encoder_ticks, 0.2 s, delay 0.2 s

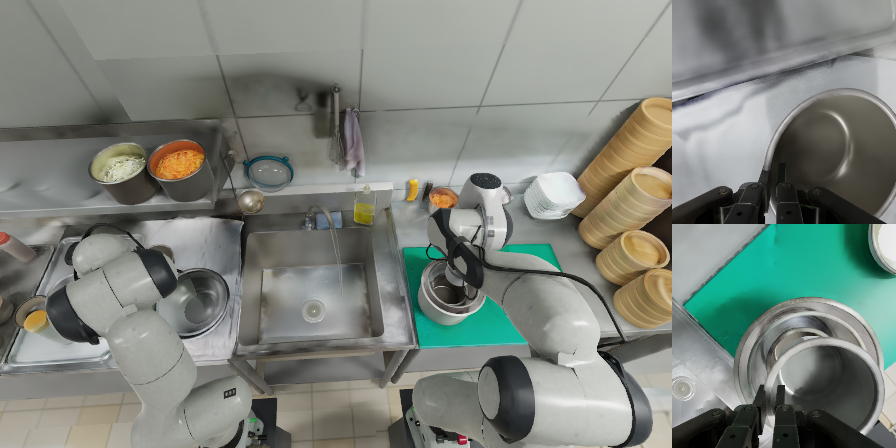R joints 1 -23 -10 -144 -6 118 36, 399 -386 575, -5 -4 -100, -66 -75 6, 11. L joints 19 27 17 -120 -45 149 -2, 505 659 370, 28 -8 -96, 92 -25 30, 8. Camera -100 -7 1540, 56 -3 -83, -6 -100 -1
2055,1790,1934,414,1976,3391,2461,11,2269,2354,2245,680,1539,3747,2020,8

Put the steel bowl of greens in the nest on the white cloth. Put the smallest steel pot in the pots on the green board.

2052,1754,1948,378,1981,3400,2506,0,2269,2354,2245,680,1539,3747,2020,0
